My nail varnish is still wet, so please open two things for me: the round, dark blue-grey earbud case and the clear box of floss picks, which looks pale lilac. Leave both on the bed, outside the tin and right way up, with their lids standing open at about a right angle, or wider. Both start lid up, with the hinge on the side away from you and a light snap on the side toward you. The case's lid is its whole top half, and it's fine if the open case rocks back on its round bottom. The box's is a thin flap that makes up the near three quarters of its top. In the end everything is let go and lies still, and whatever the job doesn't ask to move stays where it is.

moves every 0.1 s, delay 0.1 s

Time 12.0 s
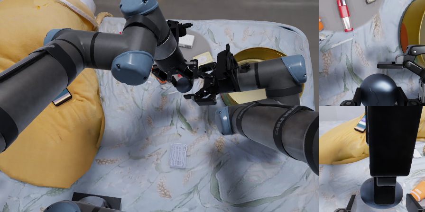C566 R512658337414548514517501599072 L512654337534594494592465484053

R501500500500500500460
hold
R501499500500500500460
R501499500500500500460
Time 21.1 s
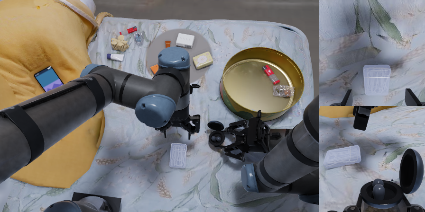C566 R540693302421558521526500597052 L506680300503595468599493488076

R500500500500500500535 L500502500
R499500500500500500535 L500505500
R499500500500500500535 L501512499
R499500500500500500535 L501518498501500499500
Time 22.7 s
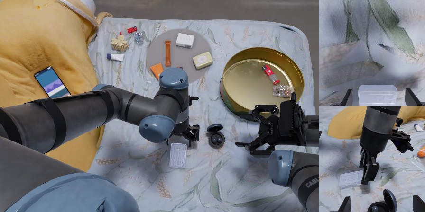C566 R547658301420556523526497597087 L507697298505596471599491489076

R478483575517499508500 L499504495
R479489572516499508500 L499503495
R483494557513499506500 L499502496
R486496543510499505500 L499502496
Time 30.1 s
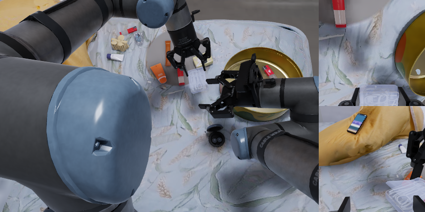C566 R523650327418550528534502594087 L523658350533587463595470512056

R488470517471508497500
R488472520471509496500
R488474523471509496500
R489478525471509496500
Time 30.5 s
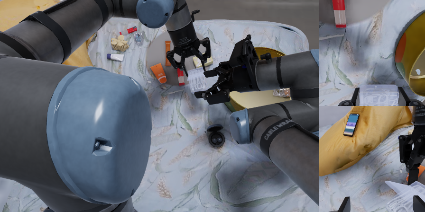C566 R520642332422559520542525587087 L523658350533587463595470512056

R490480527471508497500
R491485526474507497500
R492488524477507498500
R494492519482505498500
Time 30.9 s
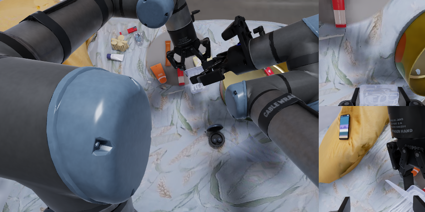C566 R518638337425565512548541578087 L523658350533587463595469512056

R495494514487504499500
R496496509492502499500
R497497506495501500500
R498498503
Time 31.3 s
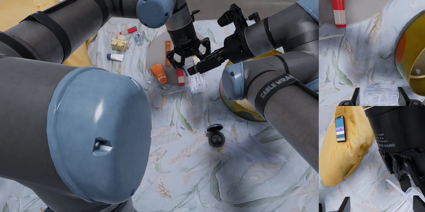C566 R517637341426567507551550570087 L523658350533587463595469512056

R498498502
R498499501
R498499500
R498499500
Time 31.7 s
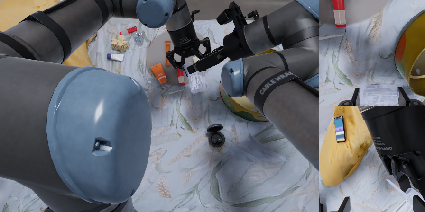C566 R517637342426567506552551569087 L523658350533587463595469512056

R498499500
R502497500
R507496501
R518493501
R529491502
R538490499 L496505496500501501490
R544490496 L491511493500502503490
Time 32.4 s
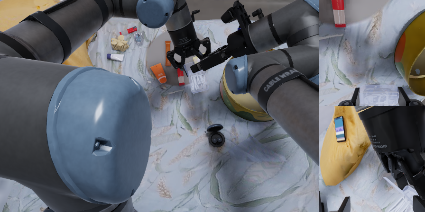C566 R520636342426567505551551569087 L523658350533587463594469512056

R547492491 L477526485500504507490
R549494486 L464540477500506511490
R550496483 L453552470500508515490
R550497481 L445560466500510518490
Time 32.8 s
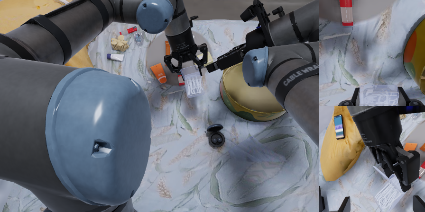C566 R531635340426567505551551569087 L519663347528588462596474509056

R550498480 L446566466500510518490
R549498480 L449569468500509517490
R544498482 L462568476500507512490
R539498484 L474566483499505508490
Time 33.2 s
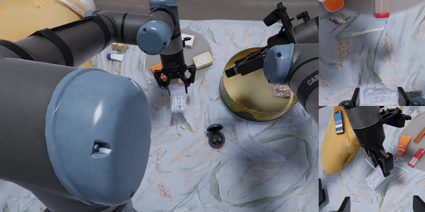C566 R543635336426567505551551569087 L507678339512591461599488501056

R530498487 L485554489499503505490
R523498490 L492543494
R515498494 L495529496
R509498497 L498518497
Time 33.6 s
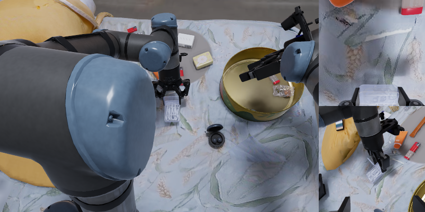C566 R551635332426567505551552569087 L502691336506592460600493498056

R505498499 L499510498
R502498499 L499506498
L499503498
L499502498
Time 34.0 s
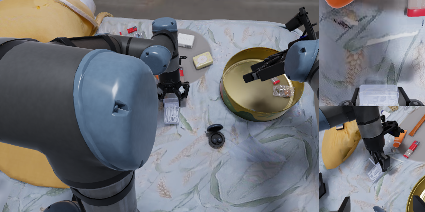C566 R553634332426567505551551569087 L502694336505592460600494498056

L499502499
hold
hold
hold
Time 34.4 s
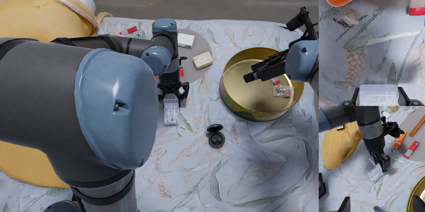C566 R553634331426567506551551569087 L502695336505591460600494498056

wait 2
L500500500
L500501500
L500502500
L500503500
L500503500
L500503500
L500503500
